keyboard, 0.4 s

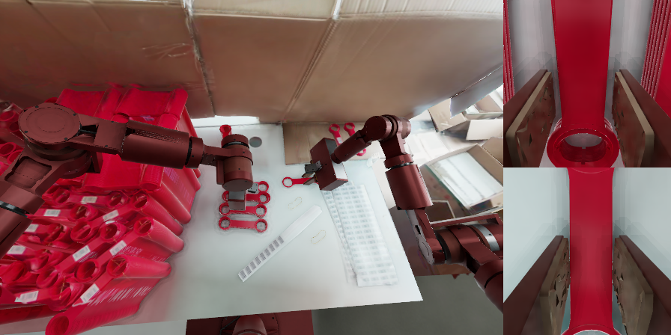R 194 670 315, -37 93 -4, -9 0 100, 19. L -32 658 251, 0 100 -1, -5 -1 -100, 26. Base. Head 0 62. Camera 688, 1 88 47, 100 -1 0

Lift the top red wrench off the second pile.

R> z15 L> x26
